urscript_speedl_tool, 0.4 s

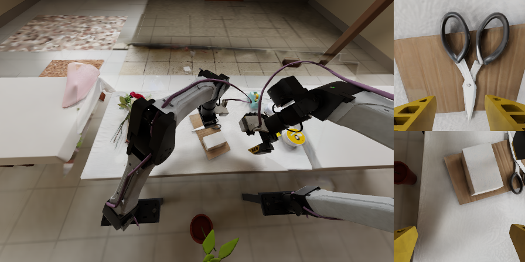R 208 408 181, -48 87 -6, -13 0 99, 94. L 59 497 310, 2 100 5, 31 4 -95, 49. Camera 971, 3 89 45, 100 -3 0

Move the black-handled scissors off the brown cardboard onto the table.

speedl(in_tool([0.000, 0.003, 0.000, 0.01, 0.00, 0.00]), a=5) # right
rq_move(0) # right
speedl(in_tool([0.000, 0.000, 0.000, 0.00, -0.01, 0.01]), a=5) # left
rq_move(124) # left
